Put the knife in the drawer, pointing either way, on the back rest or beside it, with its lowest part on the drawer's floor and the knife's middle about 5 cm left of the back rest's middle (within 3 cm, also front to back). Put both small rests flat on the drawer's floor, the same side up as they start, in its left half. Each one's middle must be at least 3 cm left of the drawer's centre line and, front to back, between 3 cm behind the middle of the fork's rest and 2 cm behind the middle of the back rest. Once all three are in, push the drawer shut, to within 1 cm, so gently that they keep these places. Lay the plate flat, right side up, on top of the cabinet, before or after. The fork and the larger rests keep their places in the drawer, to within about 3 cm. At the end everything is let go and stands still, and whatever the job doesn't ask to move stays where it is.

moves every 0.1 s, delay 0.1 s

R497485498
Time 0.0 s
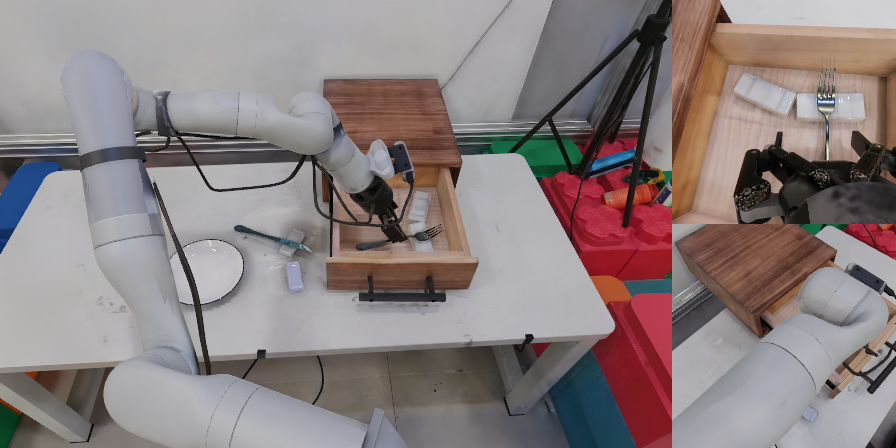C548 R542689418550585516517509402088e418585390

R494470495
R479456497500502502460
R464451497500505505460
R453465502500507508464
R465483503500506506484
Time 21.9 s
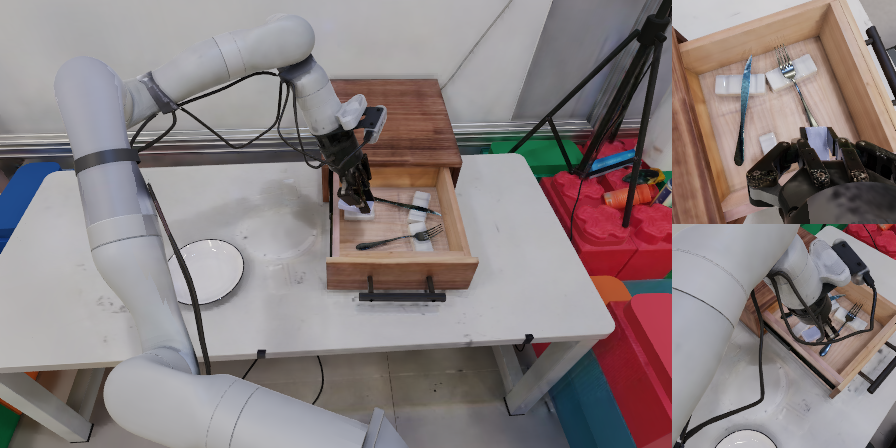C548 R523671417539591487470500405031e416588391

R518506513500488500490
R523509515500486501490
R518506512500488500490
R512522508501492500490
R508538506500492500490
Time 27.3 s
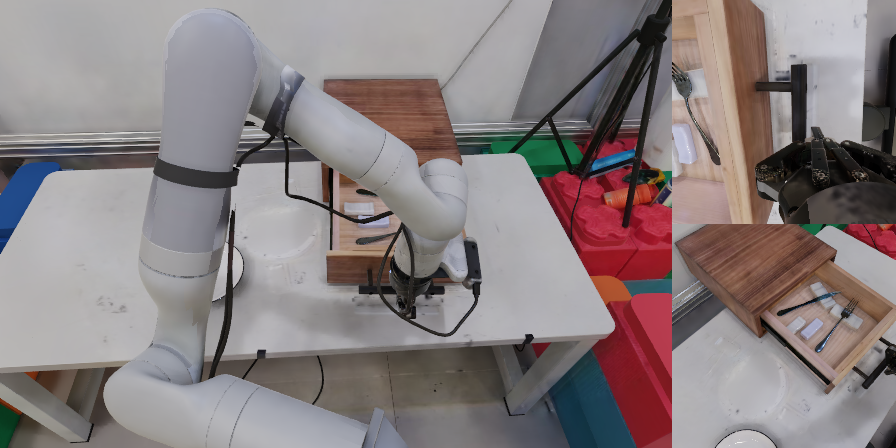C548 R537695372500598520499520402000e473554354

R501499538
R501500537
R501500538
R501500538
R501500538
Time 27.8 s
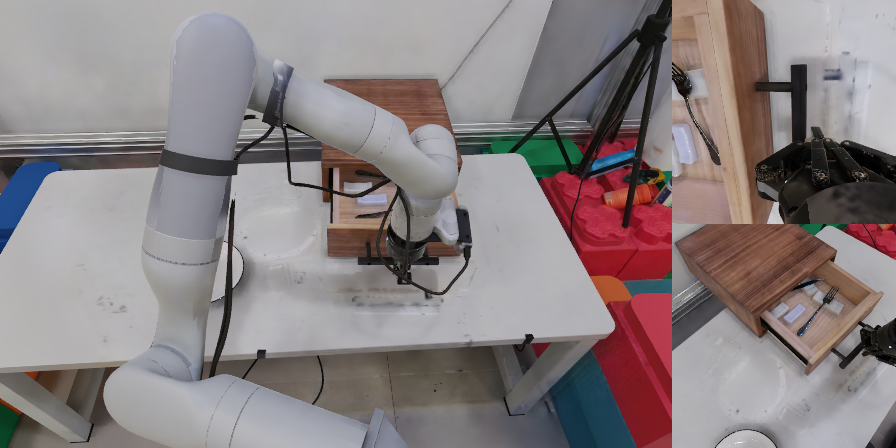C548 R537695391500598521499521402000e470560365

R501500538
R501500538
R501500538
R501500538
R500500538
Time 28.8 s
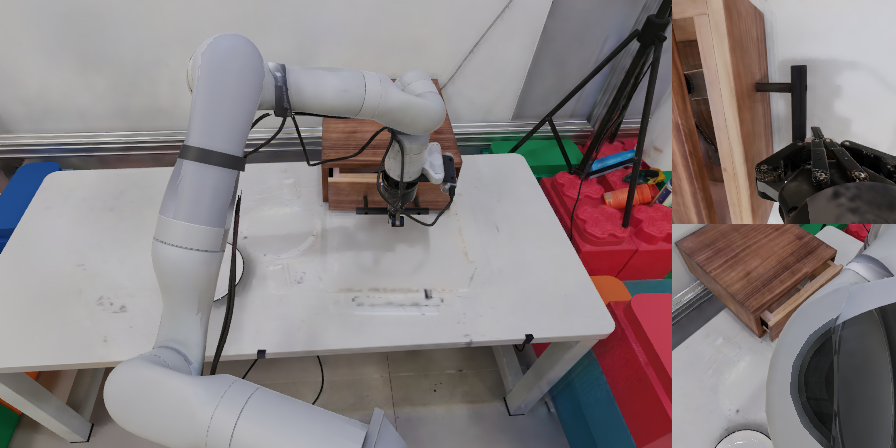C548 R538694428500598521499521402000e468574381

R500501519
R500500515
R500500512
R500500512
R500500507
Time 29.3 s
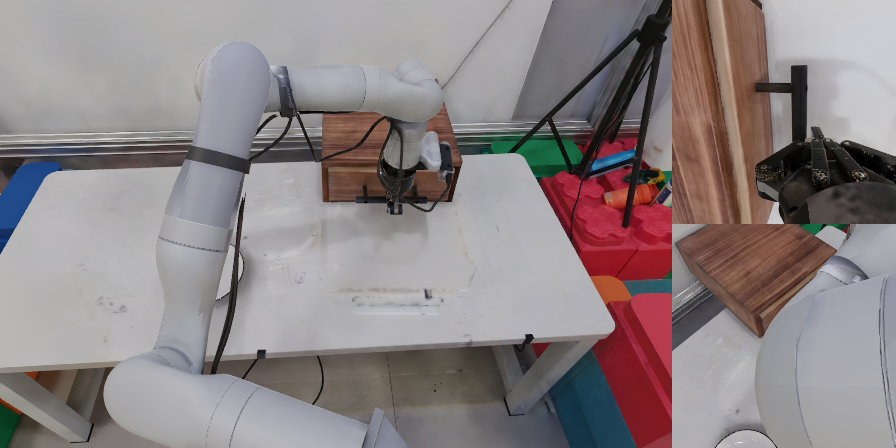C548 R538695436500598520499520402000e469578384

R500500503
hold
hold
R494493489501497501528
R489486477503494502528
R480484473505490503520
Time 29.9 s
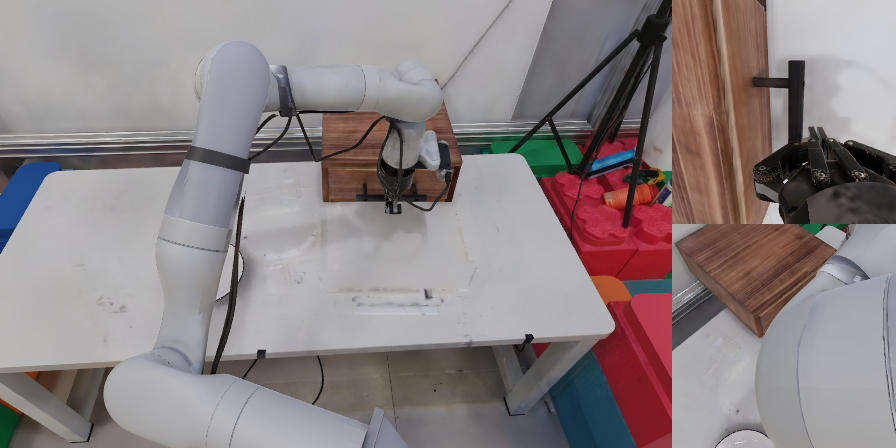C548 R536694434499598521503521402015e469576383

R479488480505490503500
R474490480505488504500
R479493483505489504500
R472494479506489505500
R474495483505490504500
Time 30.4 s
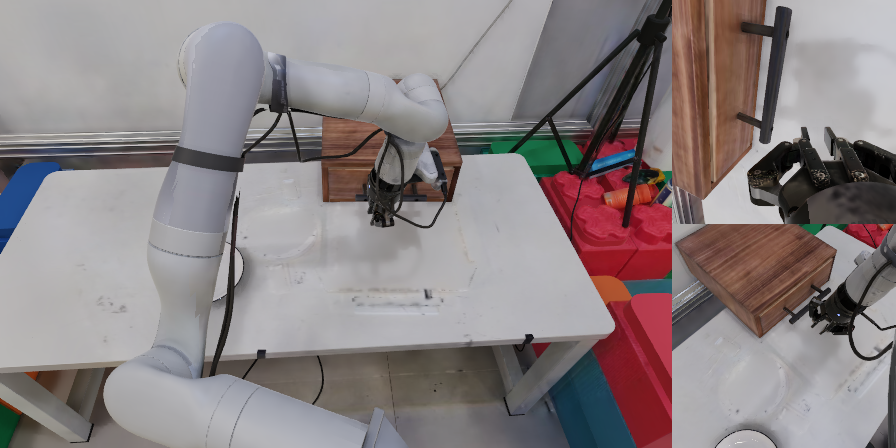C548 R524689423487595528522530407027e470564371

R467494480505488504500
R474495484505489503500
R466496479506488505500
R472497485505490504500
R463497480505487505500
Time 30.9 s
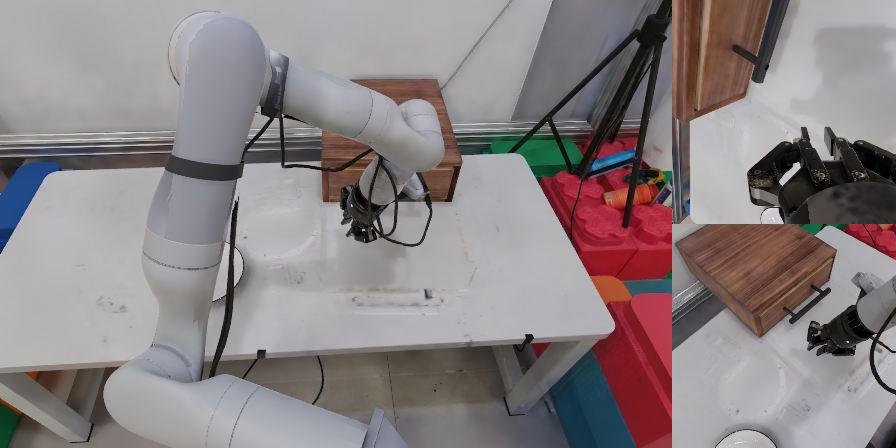C548 R509688414474591532539541417027e473557359

R472498485505489503500
R462498479506487505500
R472498485505489503500
R460498478506486505500
R446499471509479506500
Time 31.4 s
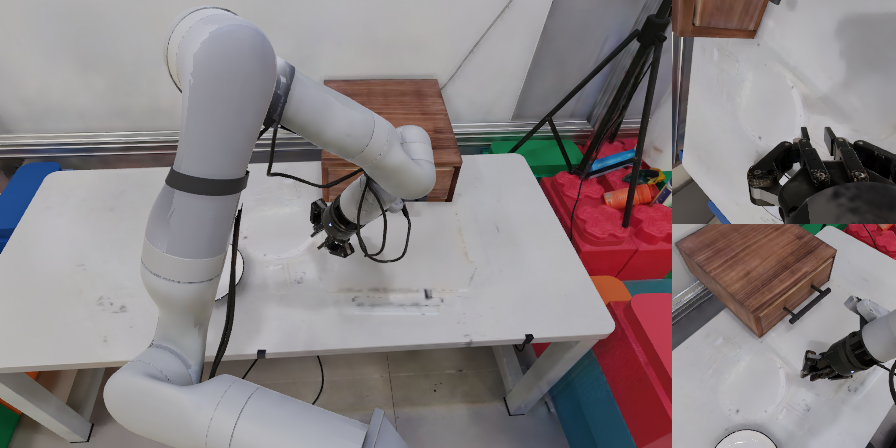C548 R492688404461586533554551433027e477552348

R433499465509476509500e517496474
R436500468510476508500e517500482
R437503469510477508500
R450507477507482507500
R464510486504487505500
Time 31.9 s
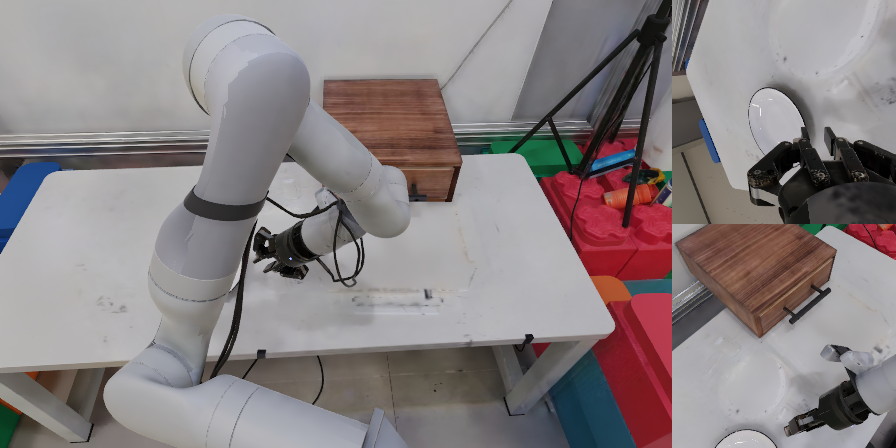C548 R461689389438574525568567470027e485551339

R483508494502494502500e505506509
R495503497e499502506
hold
hold
hold
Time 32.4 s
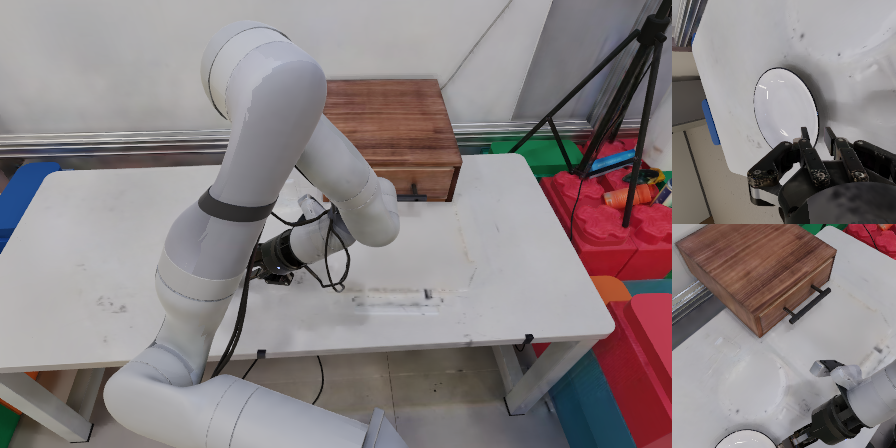C548 R454691386434572522568570477027e488554341

R494510499
R489520499
R486522500
R486519502e501510521
R487515502e496508521
R489514501
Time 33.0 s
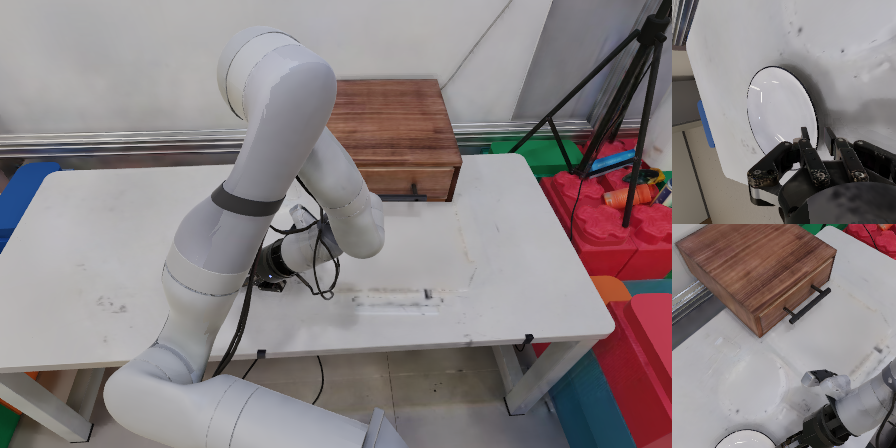C548 R449699387434572523568570478027e490557346

R494507501499500500473
R497502500499500500473
R499500500500500500486
hold
hold
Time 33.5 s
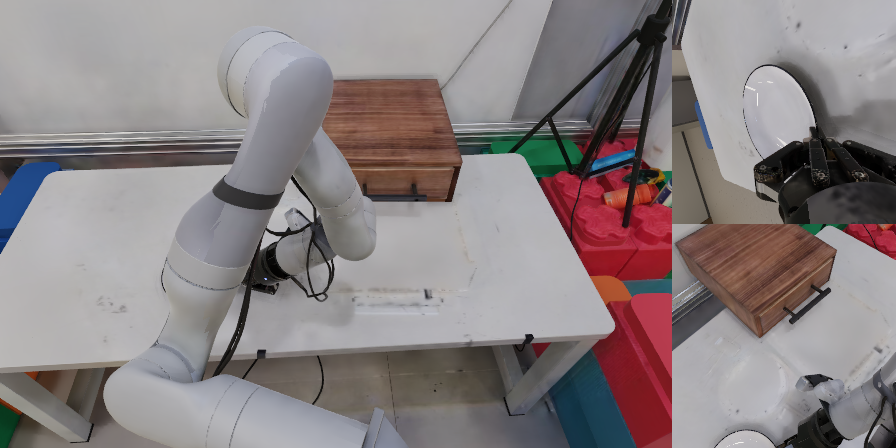C548 R447702387434572522568569477004e488558349

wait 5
R501486500
R501473501
R509457510501504500496
R517449516501508500496
R526451525502510499496
R532457531502511499496
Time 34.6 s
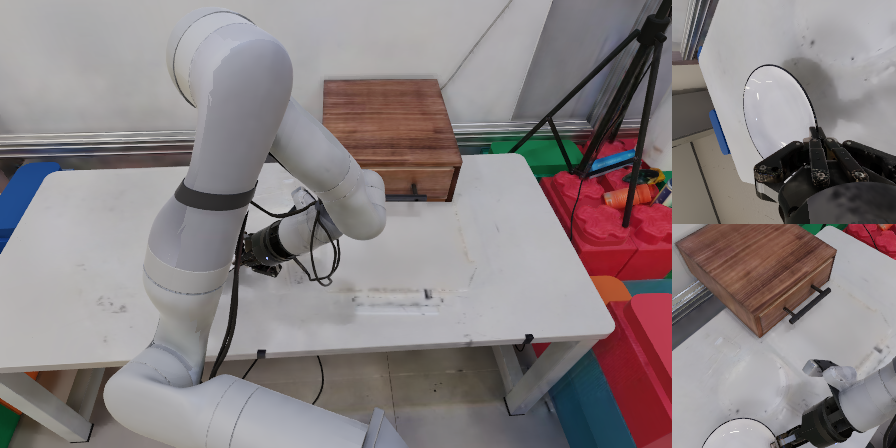C548 R451685391435572527565570470004e480550342

R537465535502512500496
R539470537502512500496
R541476538501512500496
R542479539501511500497
R543484539501510500496
